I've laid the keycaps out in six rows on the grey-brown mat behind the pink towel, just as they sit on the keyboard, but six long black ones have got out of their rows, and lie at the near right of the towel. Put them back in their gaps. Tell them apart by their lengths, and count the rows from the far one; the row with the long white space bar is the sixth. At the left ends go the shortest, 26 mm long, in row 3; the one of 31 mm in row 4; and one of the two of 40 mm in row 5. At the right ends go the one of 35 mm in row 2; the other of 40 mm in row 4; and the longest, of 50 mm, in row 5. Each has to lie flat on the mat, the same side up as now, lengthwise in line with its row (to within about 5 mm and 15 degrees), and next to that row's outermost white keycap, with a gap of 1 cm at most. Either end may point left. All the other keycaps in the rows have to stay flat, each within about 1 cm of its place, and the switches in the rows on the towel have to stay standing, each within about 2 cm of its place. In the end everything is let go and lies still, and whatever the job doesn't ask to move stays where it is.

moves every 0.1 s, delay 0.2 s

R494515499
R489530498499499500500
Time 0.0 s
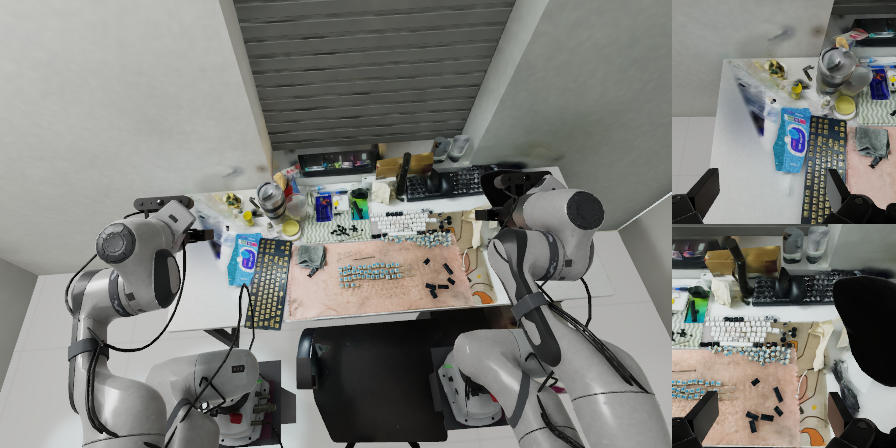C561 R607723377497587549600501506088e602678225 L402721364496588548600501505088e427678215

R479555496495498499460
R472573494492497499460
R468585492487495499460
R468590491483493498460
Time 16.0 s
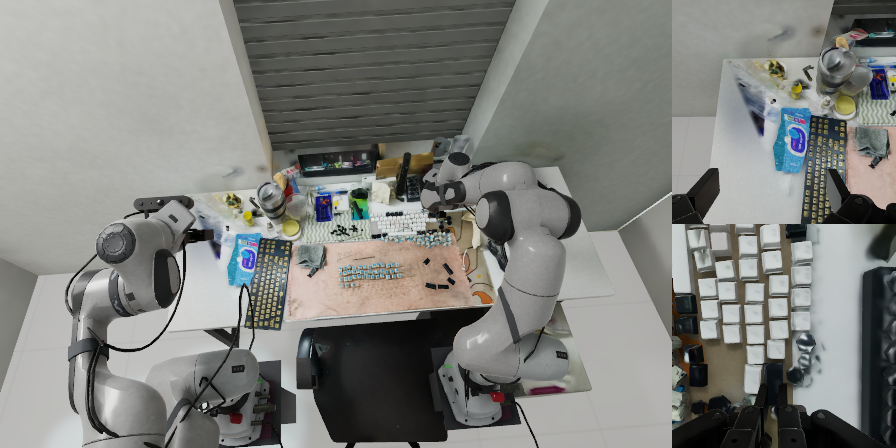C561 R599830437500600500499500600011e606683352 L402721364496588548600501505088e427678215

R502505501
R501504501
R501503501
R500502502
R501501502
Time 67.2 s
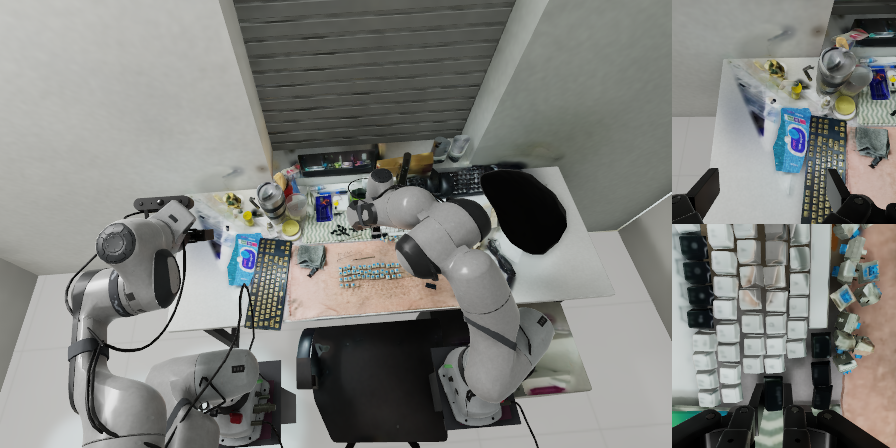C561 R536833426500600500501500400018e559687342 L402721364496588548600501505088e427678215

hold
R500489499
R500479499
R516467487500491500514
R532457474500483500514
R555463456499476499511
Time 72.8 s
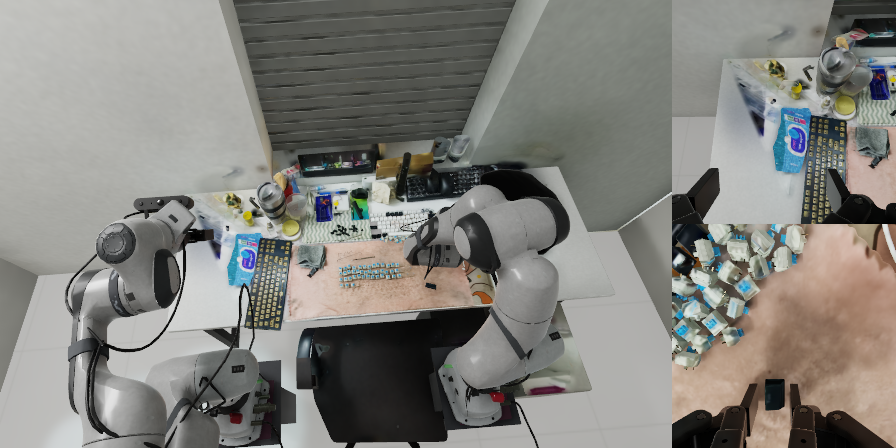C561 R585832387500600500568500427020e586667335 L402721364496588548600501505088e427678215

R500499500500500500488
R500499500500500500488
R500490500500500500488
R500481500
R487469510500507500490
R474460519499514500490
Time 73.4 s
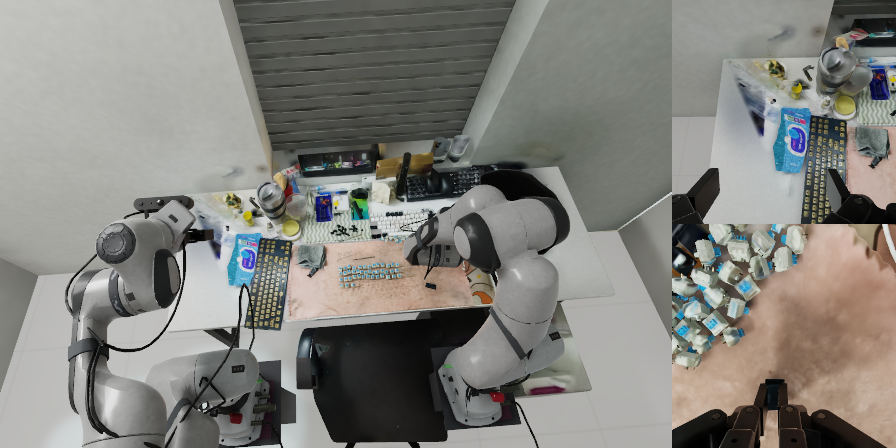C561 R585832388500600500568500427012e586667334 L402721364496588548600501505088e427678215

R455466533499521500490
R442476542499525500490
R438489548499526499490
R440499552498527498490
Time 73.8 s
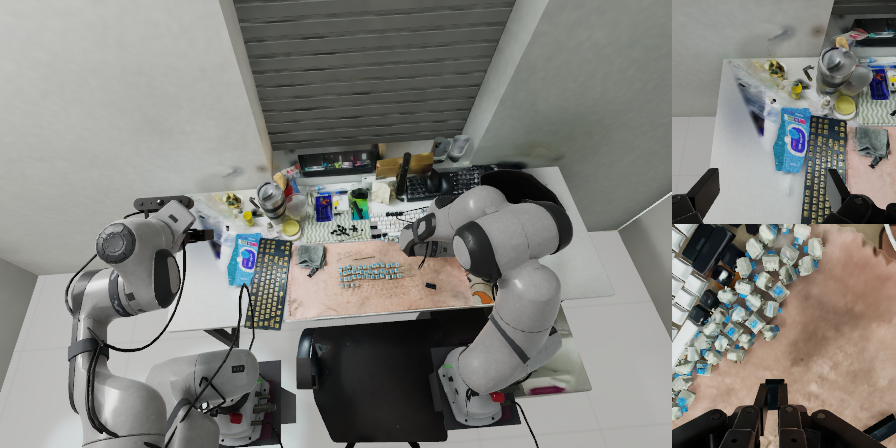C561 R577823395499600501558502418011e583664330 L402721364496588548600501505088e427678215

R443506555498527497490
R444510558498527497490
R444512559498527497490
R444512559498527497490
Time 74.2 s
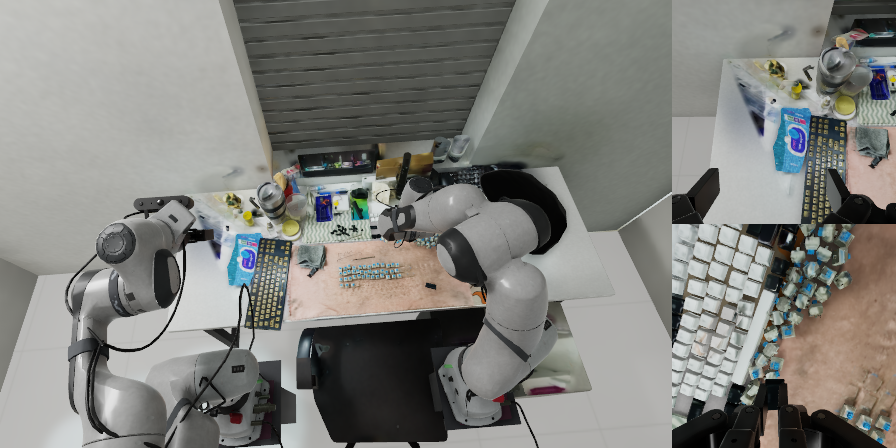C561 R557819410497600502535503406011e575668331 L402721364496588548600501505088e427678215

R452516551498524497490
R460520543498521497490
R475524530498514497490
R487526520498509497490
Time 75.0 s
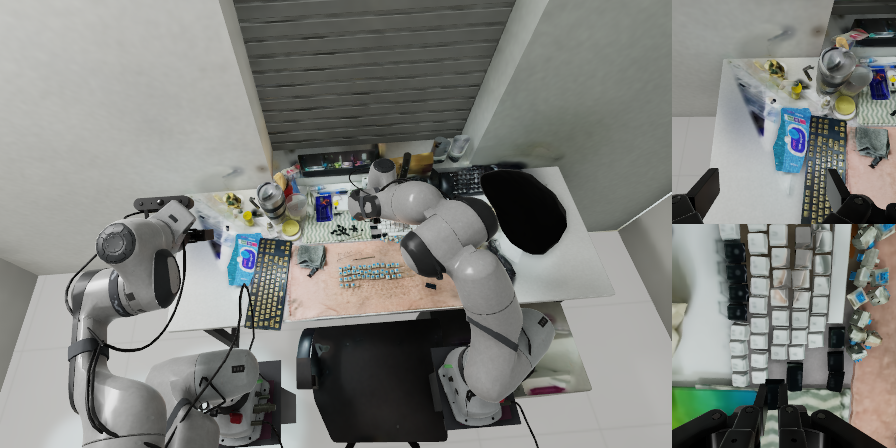C561 R535826431498600501504501400011e561685341 L402721364496588548600501505088e427678215

R501506502499503498490
R501504501499503498490
R502504501499502498490
R502504500499502498490
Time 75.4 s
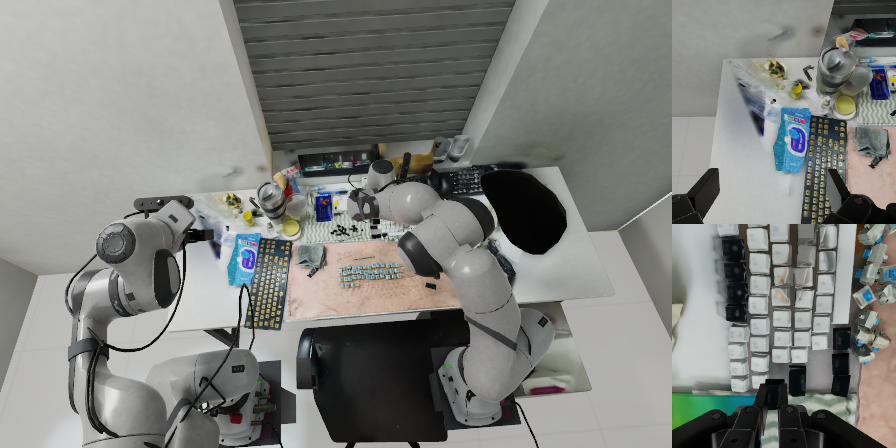C561 R535828431499600501503501400011e560687342 L402721364496588548600501505088e427678215

R502504500499502498490
R502503500
R501502500
hold
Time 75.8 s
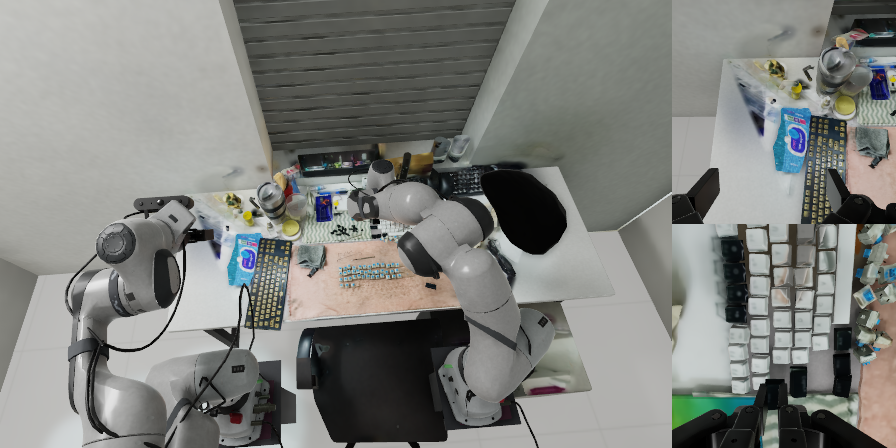C561 R535828431499600500502500400011e560687343 L402721364496588548600501505088e427678215

hold
hold
hold
hold
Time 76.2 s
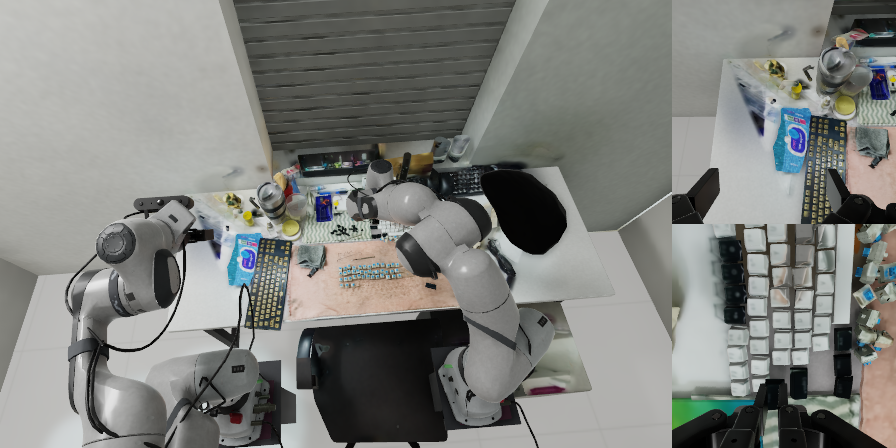C561 R535829431500600500501500400011e559688343 L402721364496588548600501505088e427678215

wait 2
R502502498
R502504497
R503506497
R503507496
R502507496
R502505497
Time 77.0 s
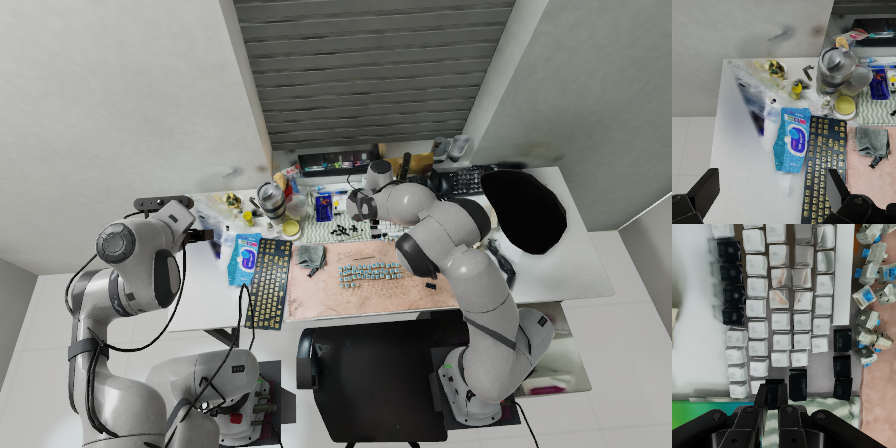C561 R536830431501600499501499400011e559689343 L402721364496588548600501505088e427678215

R501504498
R500502498
R500502499
hold
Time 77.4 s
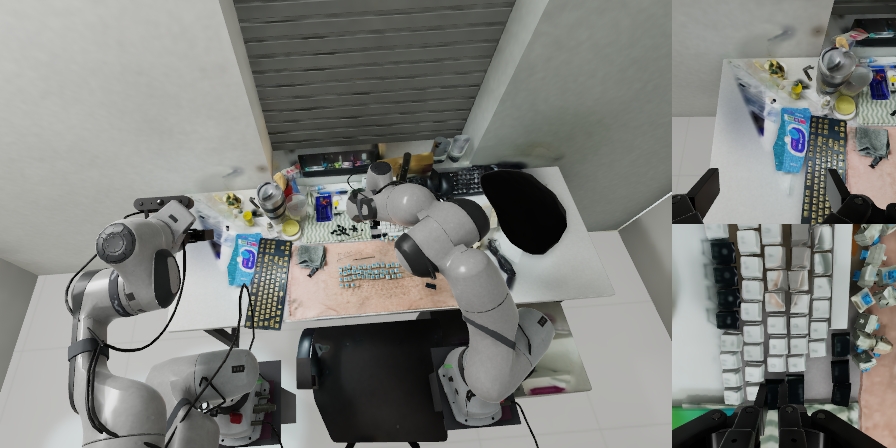C561 R536831431501600499501499400011e559689343 L402721364496588548600501505088e427678215

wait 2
R500501499501500501514
R500500499501500501506
R500500499500500501506
hold
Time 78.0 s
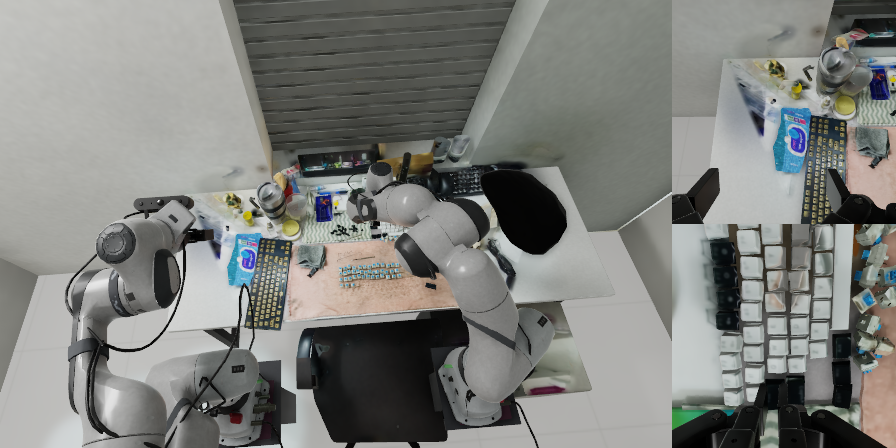C561 R536831431501600500501500400015e559689343 L402721364496588548600501505088e427678215

R500498499
R500498499
R500489499
R500479499
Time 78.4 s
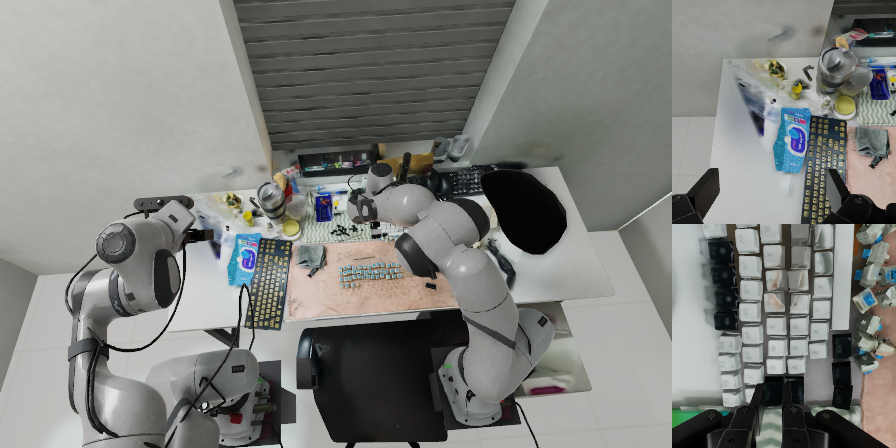C561 R536832430501600500501500400017e559689343 L402721364496588548600501505088e427678215

R512471482500502500514
R525465465499505500514
R541471444499507499512
R550478431500509499500
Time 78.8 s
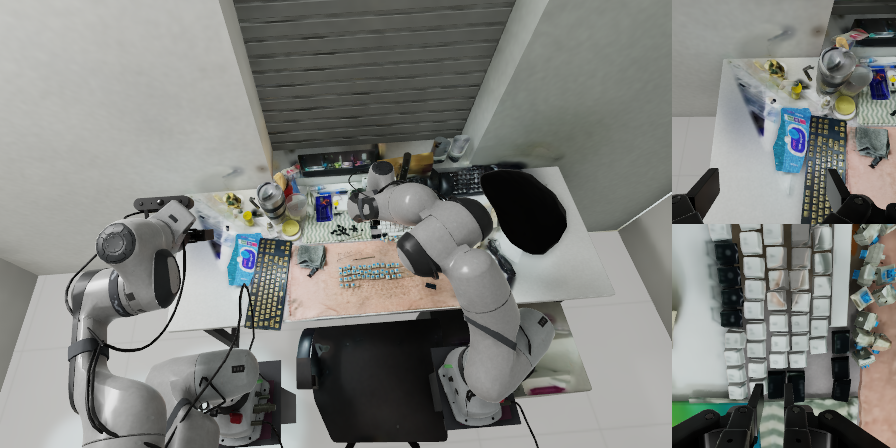C561 R537827429499600500500500400028e561685341 L402721364496588548600501505088e427678215

R553486422500510499500
R554490418500510499500
R553491418500510500500
R552490420500510501500
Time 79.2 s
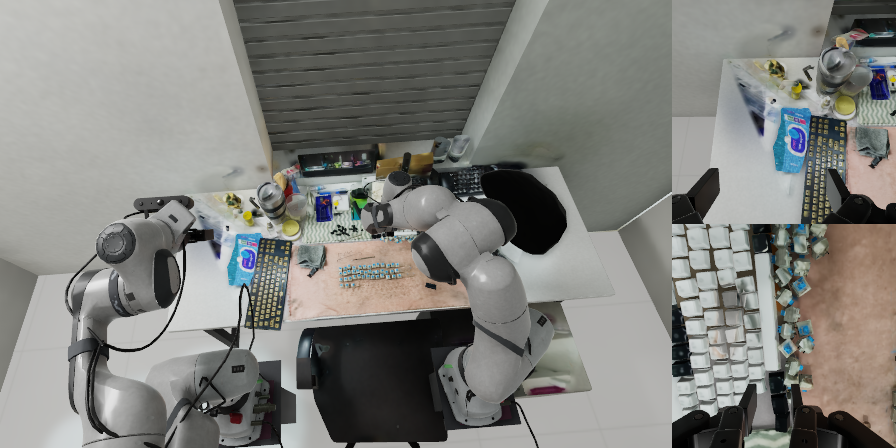C561 R550824413501600500494500400031e566674334 L402721364496588548600501505088e427678215

R551488422500510501500
R551488424501510501500
R550488427501510502500
R549488428501510502500
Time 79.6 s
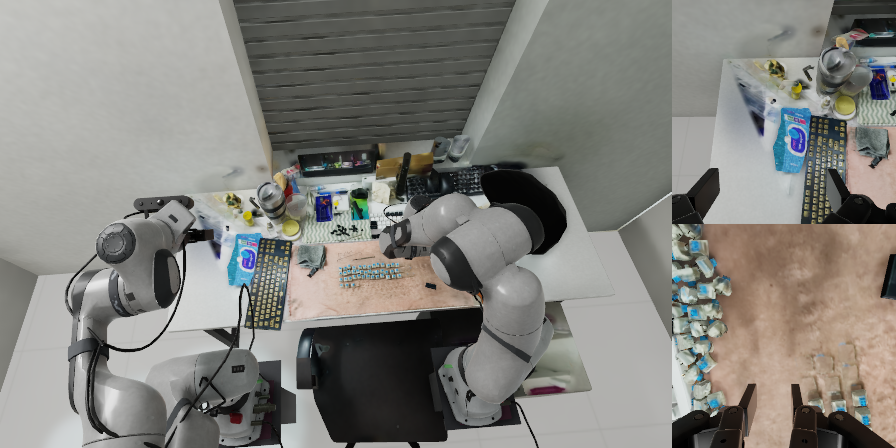C561 R568825388502600499484500401031e574664325 L402721364496588548600501505088e427678215

R542492439501508502500
R535495450501507503500
R522500468501505503500
R514504482501503502500
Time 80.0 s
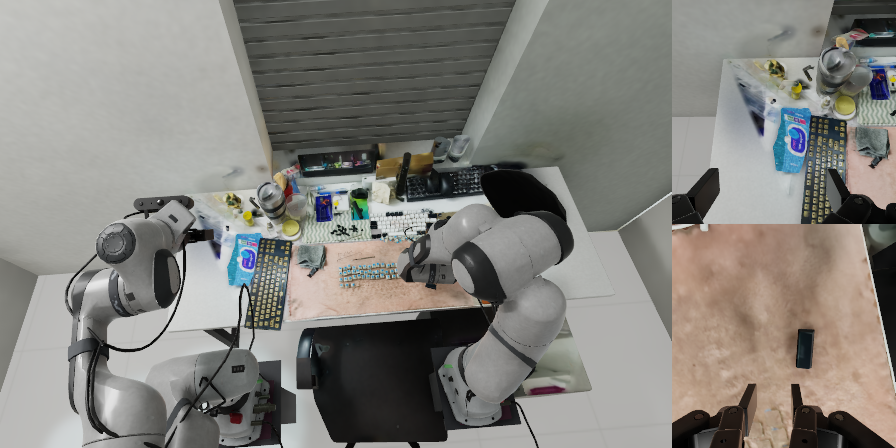C561 R580825369502600499476500403031e580659319 L402721364496588548600501505088e427678215

R506506495
R501507501
R500507504
R500508505
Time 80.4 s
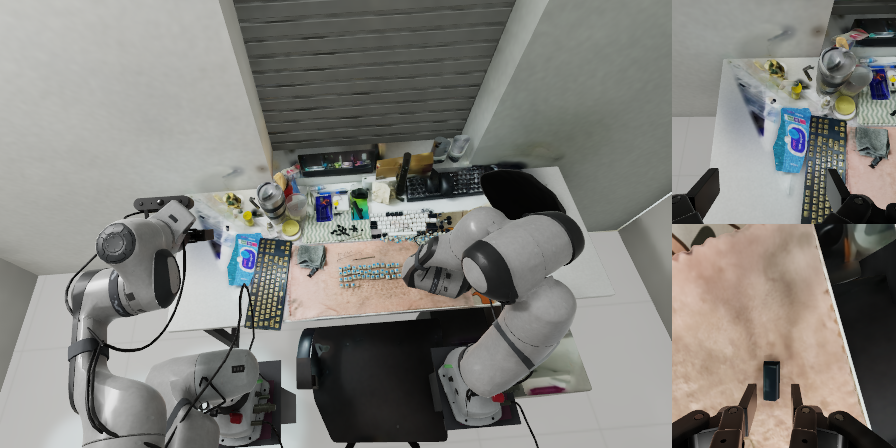C561 R585826361501600500473500404031e584658319 L402721364496588548600501505088e427678215

R500507507
R499505508
R498504509
R498503509
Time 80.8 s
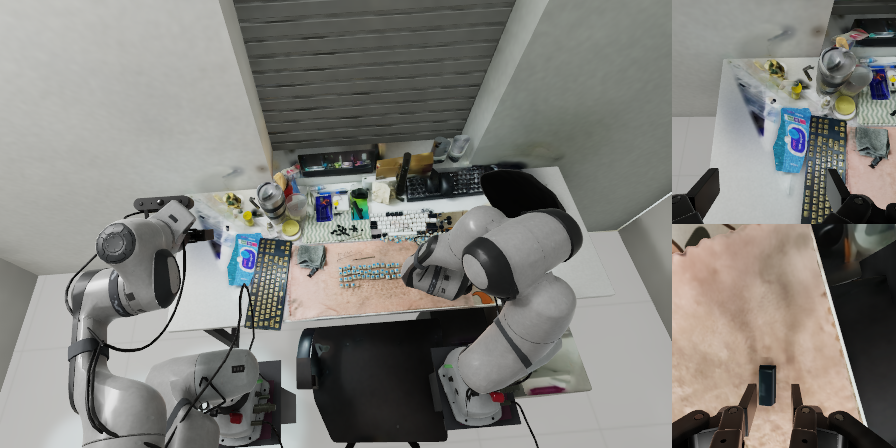C561 R585827360501600500474500404031e585659321 L402721364496588548600501505088e427678215

R497503509
R498503509
R498503508
R498503505
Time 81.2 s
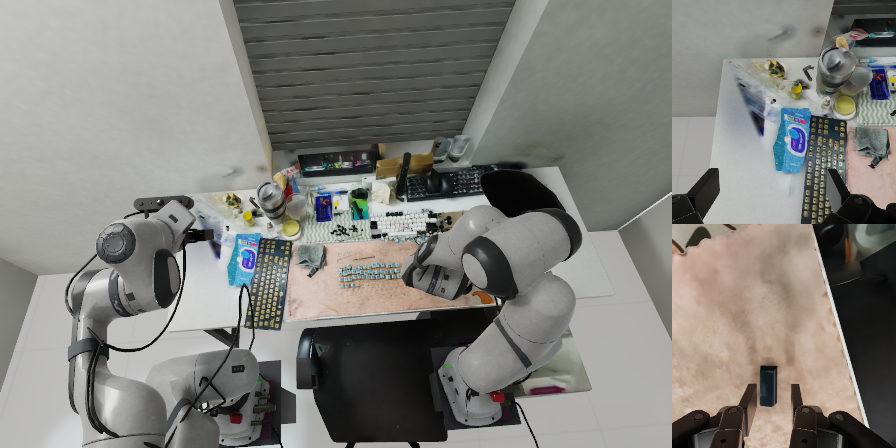C561 R585827361501600500473500404031e584659321 L402721364496588548600501505088e427678215

R499502502
hold
hold
hold
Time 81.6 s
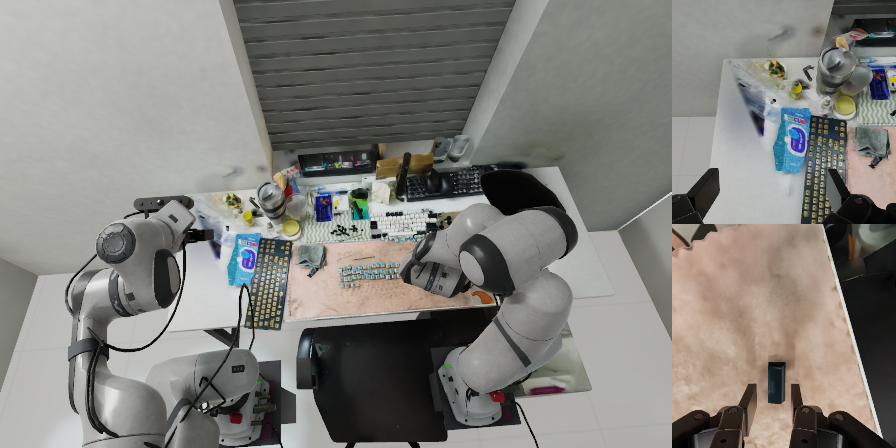C561 R585828363501600500473501404031e584660323 L402721364496588548600501505088e427678215

hold
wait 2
R499499498
R499499499
R499499499
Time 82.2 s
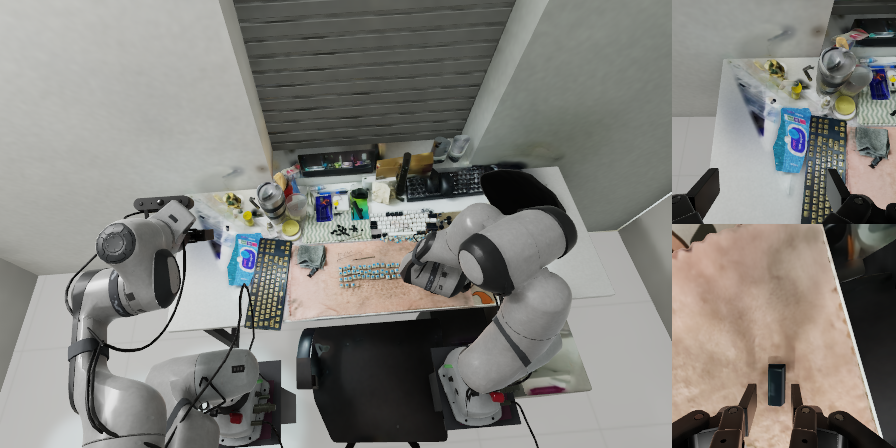C561 R585828362501600500473500404031e584660323 L402721364496588548600501505088e427678215

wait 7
R499502499
R500506499500501500500
R501509500
R504512502
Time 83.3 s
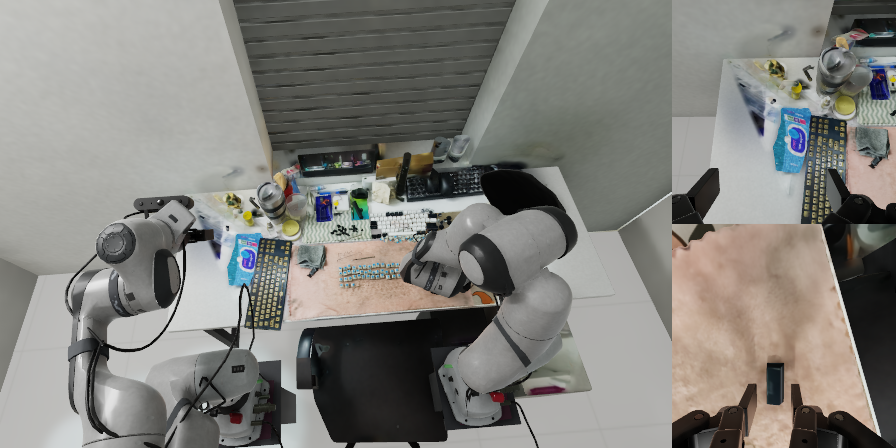C561 R585828362500600500473500404031e584660323 L402721364496588548600501505088e427678215

R506513504
R506514504
R506513504
R505511504
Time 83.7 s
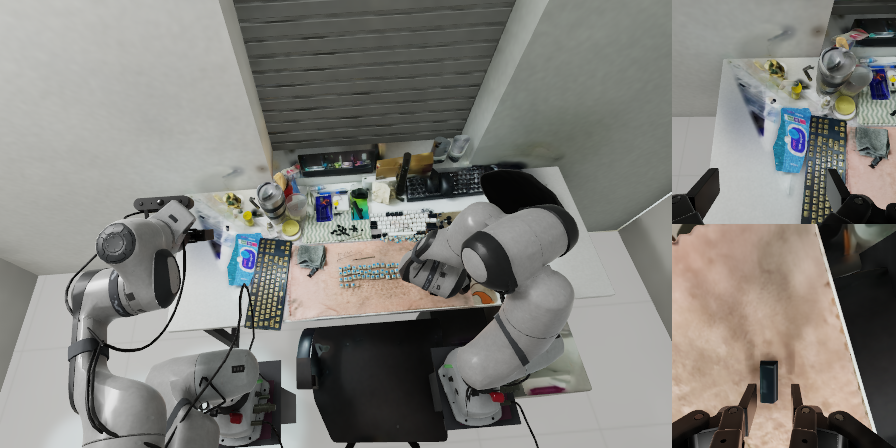C561 R584829361499600499472499404031e585661325 L402721364496588548600501505088e427678215

R504510504
R504508505
R504508504
R504507504
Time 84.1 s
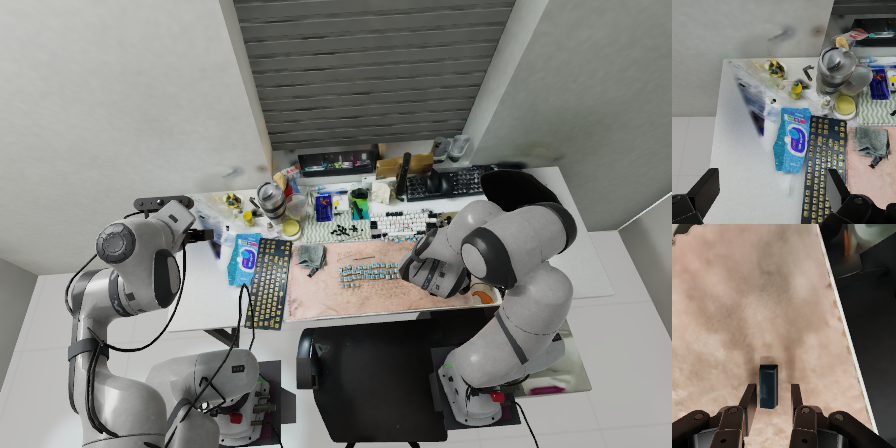C561 R584830361499600499472499404031e586662327 L402721364496588548600501505088e427678215

R504507503
R502506502
R501504502
hold
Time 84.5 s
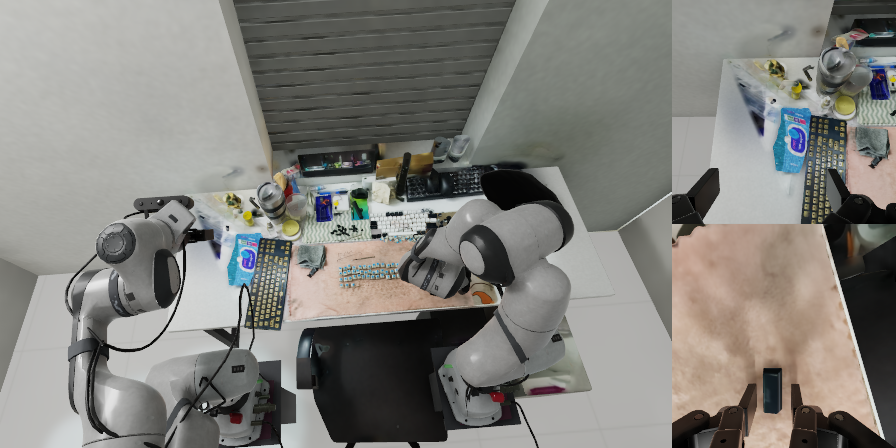C561 R585831362500600500472500404031e585663329 L402721364496588548600501505088e427678215

hold
R500498500
R500497499
R500497499
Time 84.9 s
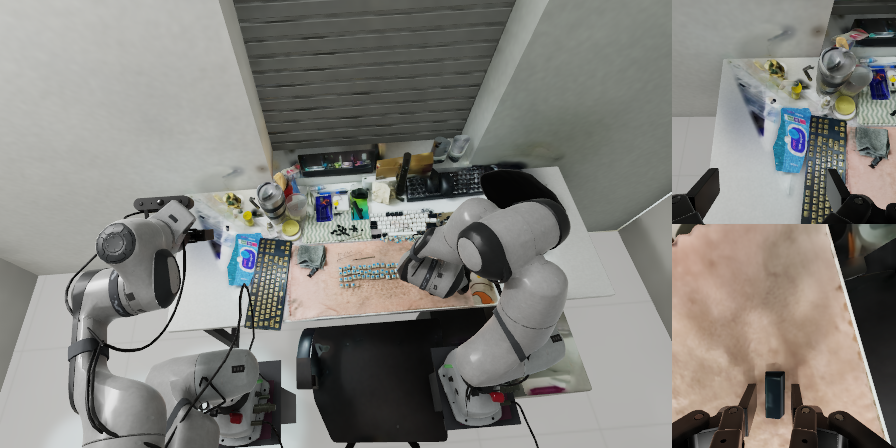C561 R585832362501600500472500404031e585664330 L402721364496588548600501505088e427678215

R500497499
R500497499
R500497499
R500497499
R500497499
R500498499
R500498498
R500499497
R500499497
R500500498
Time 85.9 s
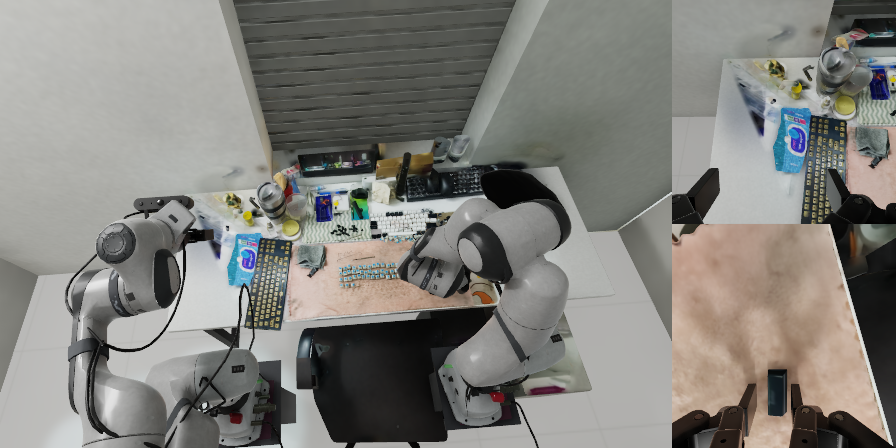C561 R585832363501600500472500404031e585664330 L402721364496588548600501505088e427678215

hold
hold
hold
R499500500500501501468
R499500500500501501468
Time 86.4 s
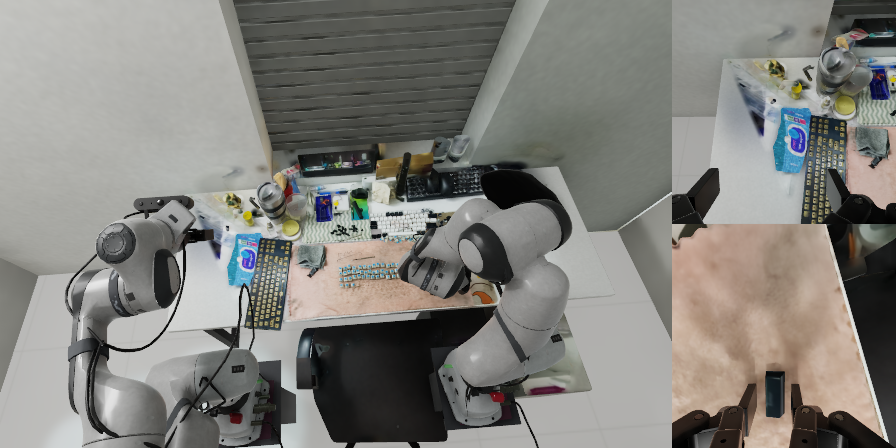C561 R586832362501600500472500404031e585663330 L402721364496588548600501505088e427678215

R499500500500501501471
R501500500500500500480
R501500501500500500489
R501500501500500500489
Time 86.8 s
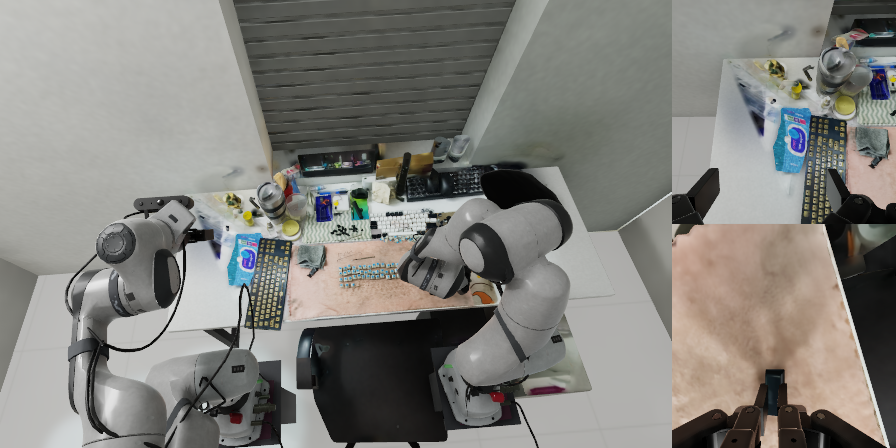C561 R585832362500600500471500404011e586663330 L402721364496588548600501505088e427678215

R501490501500500500489
R501480501
R486470516500497500490
R468463531500493500490
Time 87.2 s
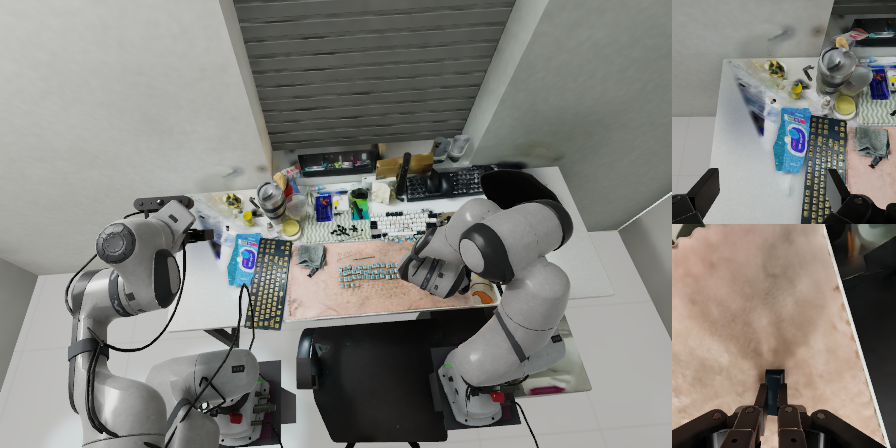C561 R586831363501600500471500404011e585662327 L402721364496588548600501505088e427678215

R450470547500492501490
R440480559500491500490
R439491569500492499490
R445501576500492498490
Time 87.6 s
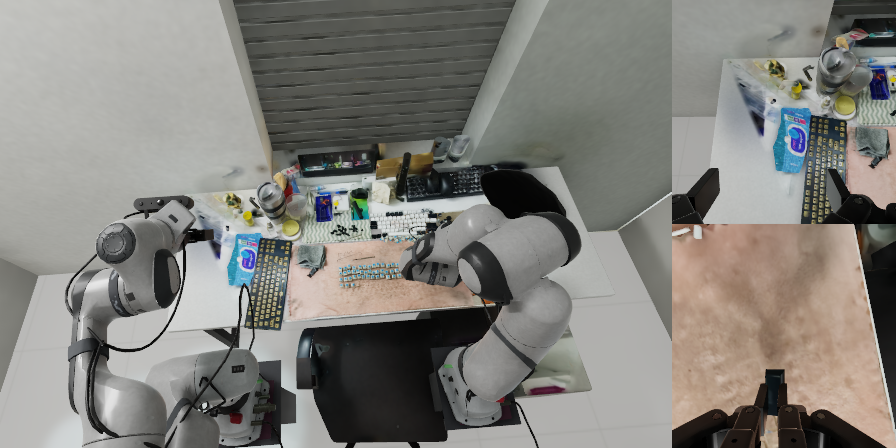C561 R578823371499600500479500402011e582659319 L402721364496588548600501505088e427678215

R449508579500492496490
R451513581500492495490
R449516581500491494490
R446518580500491494490
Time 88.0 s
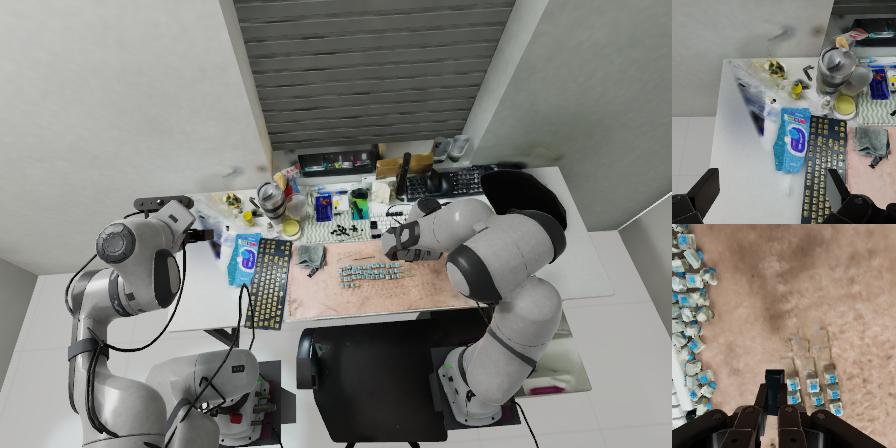C561 R559817391495600501488500401011e576661321 L402721364496588548600501505088e427678215

R450522572500492494490
R455526565499493495490
R469531548499495495490
R481534536499497495490
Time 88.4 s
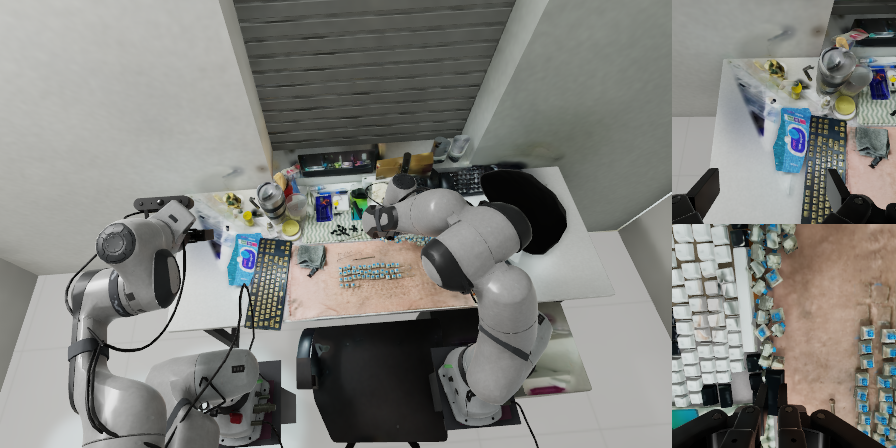C561 R544817411496600501498501400011e567670329 L402721364496588548600501505088e427678215

R492533523500499495490
R498530514500499496490
R500525509500500496490
R500520507500500497490
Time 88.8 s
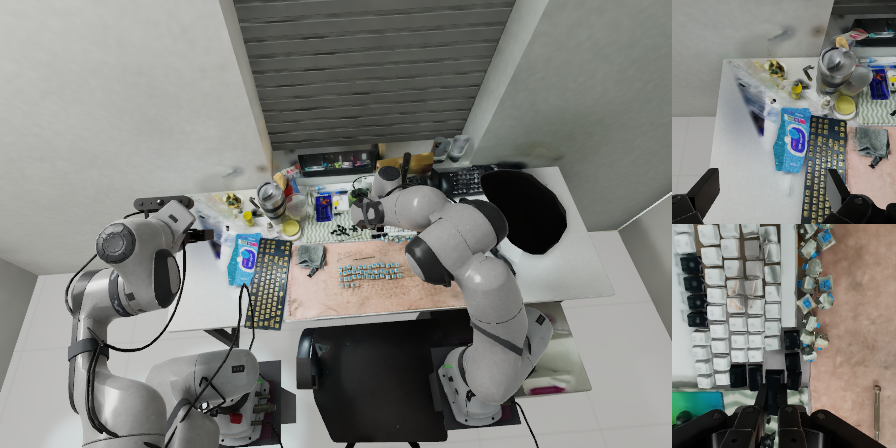C561 R537823421498600500501500400011e562678335 L402721364496588548600501505088e427678215

R500516507
R500514506
R500513506
R500513505
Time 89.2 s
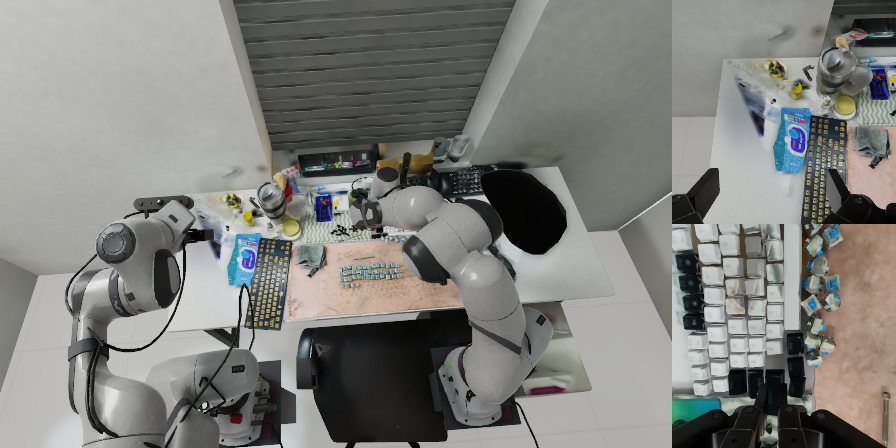C561 R537825421498600500501500400011e561680337 L402721364496588548600501505088e427678215

R500512505
R500509504
R500505503
R500501502
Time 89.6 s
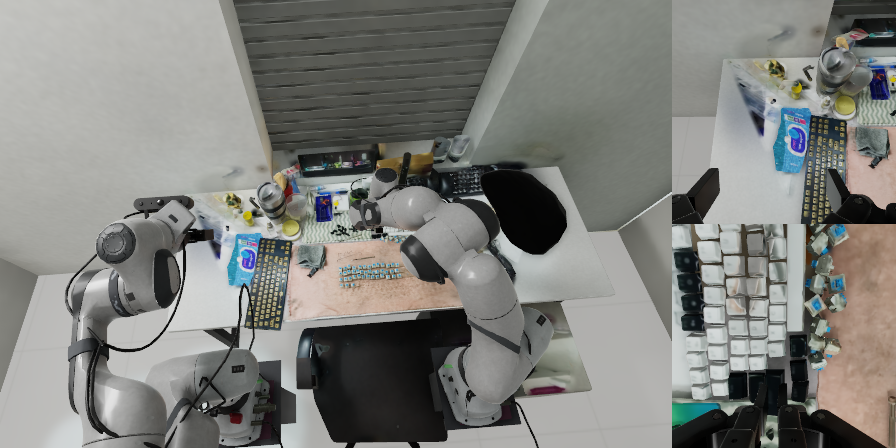C561 R537828422499600499502500400011e560682338 L402721364496588548600501505088e427678215

R500498502
R500497500
R500497500
R501498499
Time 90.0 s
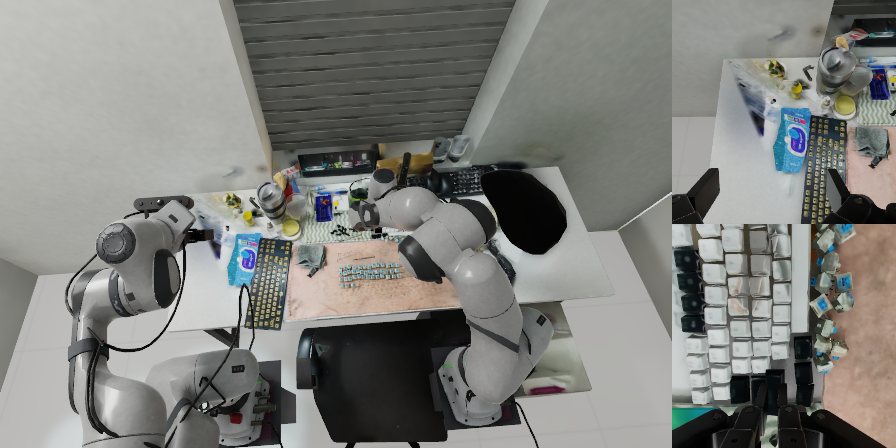C561 R537829423500600500501500400011e559683339 L402721364496588548600501505088e427678215

R501498498
R501498498
R500498498
R500498498
R500498498
R500498498
R500498498
R501498498
R501499497
R501500497
R501500497
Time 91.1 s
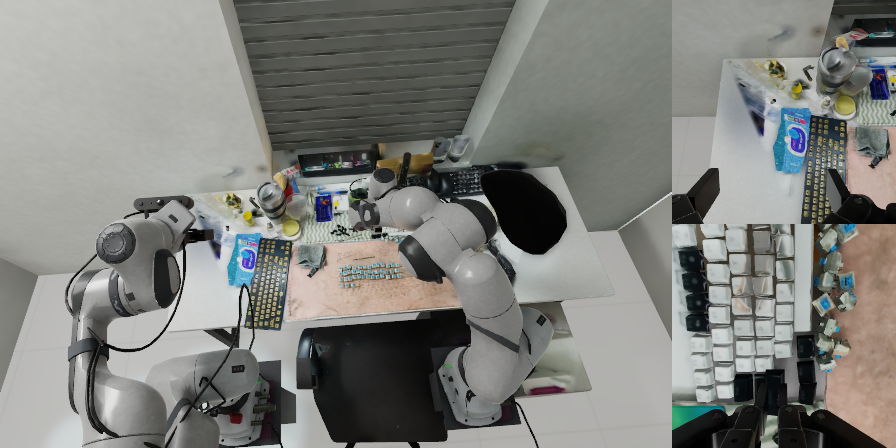C561 R537829423500600500501500400011e560683339 L402721364496588548600501505088e427678215

R501500498
hold
hold
hold
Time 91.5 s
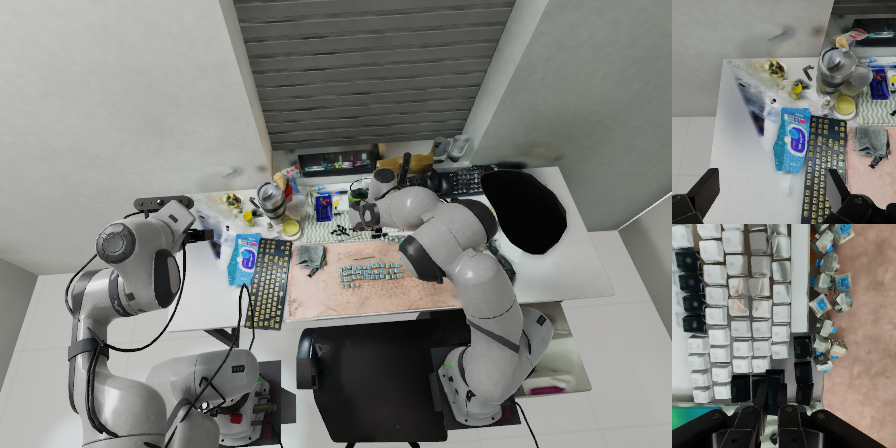C561 R537829422500600500501500400011e560683338 L402721364496588548600501505088e427678215

hold
R500502500
R500505500
R500506499
R500507499
R500507500
R501507501
R501507502
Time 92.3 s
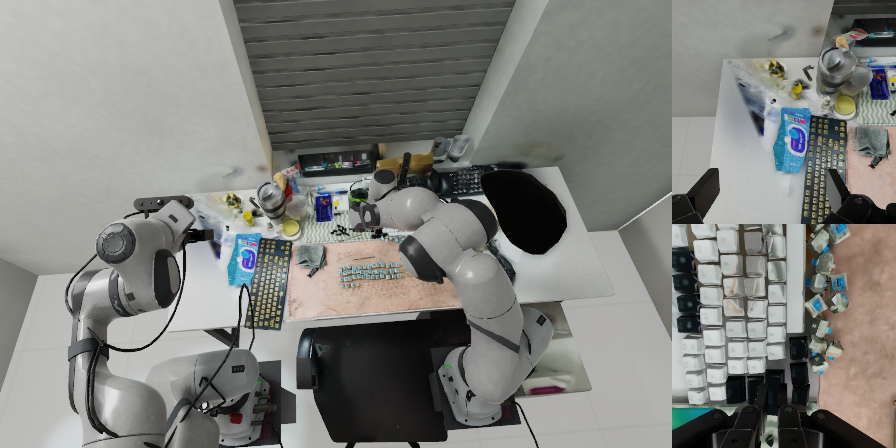C561 R538829421500600500501500400011e560683338 L402721364496588548600501505088e427678215

R500506503
R500506503
R500505503
R500505503
R500505503
R500505503
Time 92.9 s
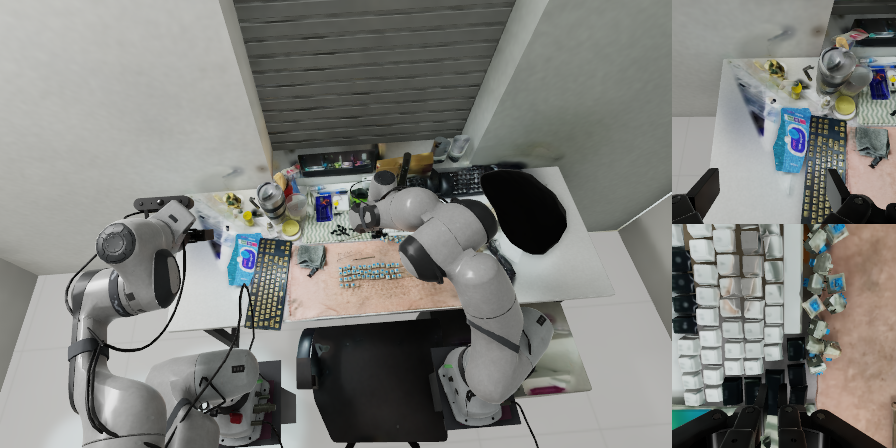C561 R538830421500600500501500400011e560683338 L402721364496588548600501505088e427678215

R499504503
R498503503
R498501503
R497500503
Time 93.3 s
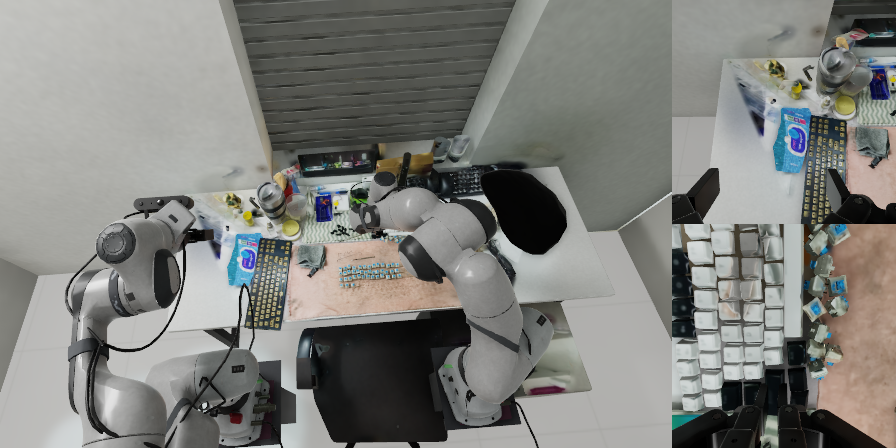C561 R538831421501600500501500400011e560683339 L402721364496588548600501505088e427678215

R498499503
R498500502
hold
hold
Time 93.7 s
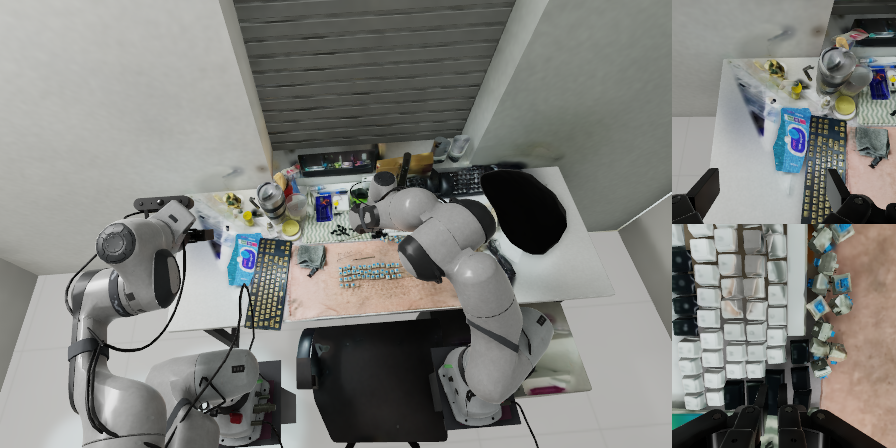C561 R538831422501600501501501400011e559684339 L402721364496588548600501505088e427678215

hold
hold
hold
hold
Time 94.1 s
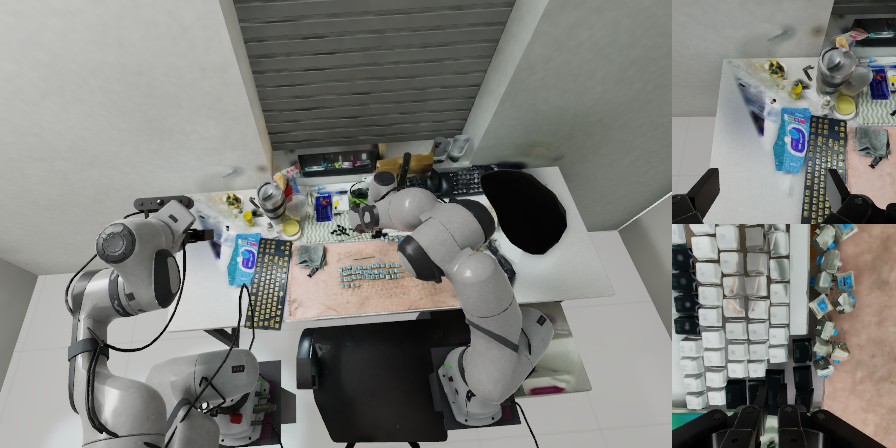C561 R538831422500600501501501400011e559684339 L402721364496588548600501505088e427678215

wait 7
R501499499500500500514
R501499499500500500507
R501499499500500500507
hold
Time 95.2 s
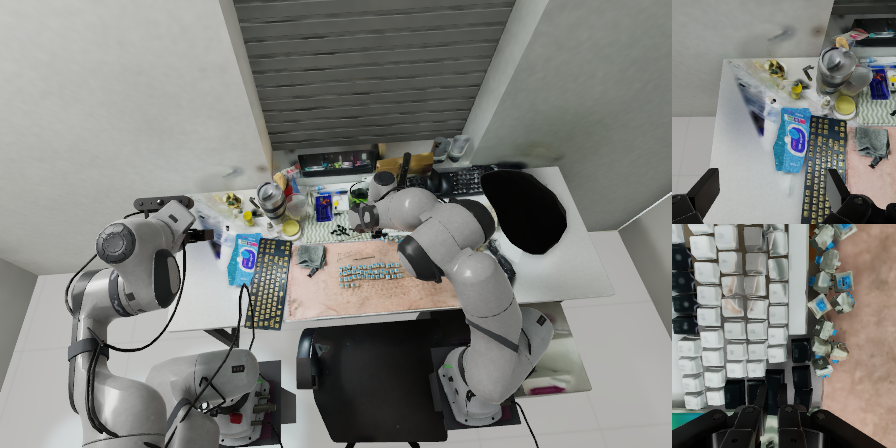C561 R538831422500600500501500400018e559684339 L402721364496588548600501505088e427678215

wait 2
R500488499
R500477499
R510454496500500500540
R521433493500500499540
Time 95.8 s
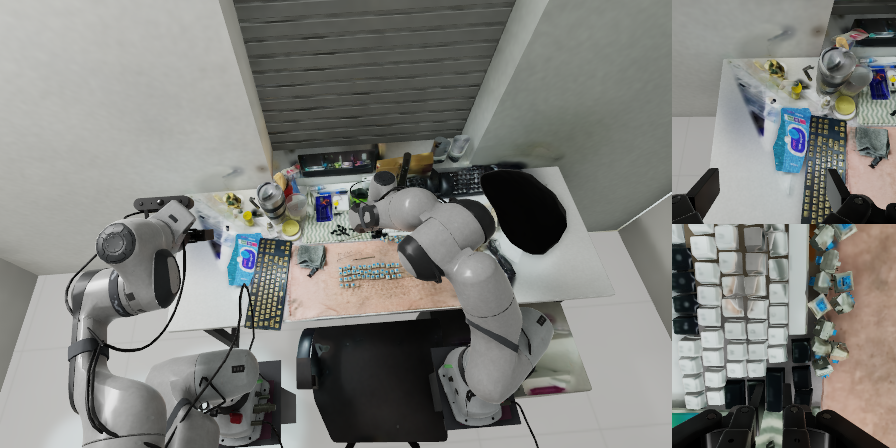C561 R537830422500600500501500400017e560682338 L402721364496588548600501505088e427678215

R538420487500500499540
R549415479500500499540
R549421474500500499540
R543429472500499499540
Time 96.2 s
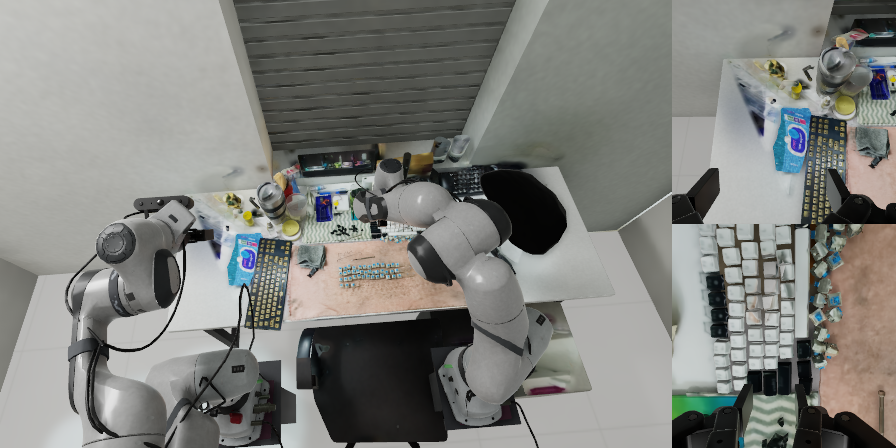C561 R542815424500600500501500400042e565675334 L402721364496588548600501505088e427678215

R528446475500499499533
R515459479500499499524
R506477484500500499515
R503490489500501498507
